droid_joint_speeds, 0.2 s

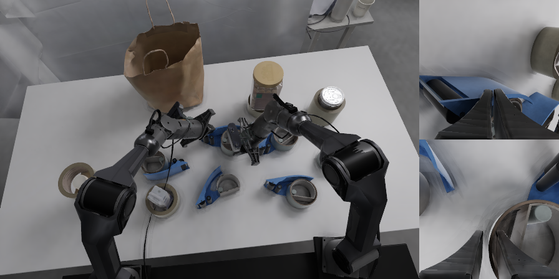R joints 35 120 -76 38 51 -101, 344 -63 42, -6 50 -86, 99 11 0, 11. L joints -23 117 -79 -54 33 -8, 425 12 70, 31 -60 -74, 31 -67 67, 0. Camera 15 14 871, 42 1 -91, -11 -99 -6

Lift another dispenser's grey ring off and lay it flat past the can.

[0.01, 0.00, 0.00, 0.00, 0.00, 0.00, 1.00, 0.01, 0.00, 0.01, -0.01, 0.00, 0.01, 1.00]
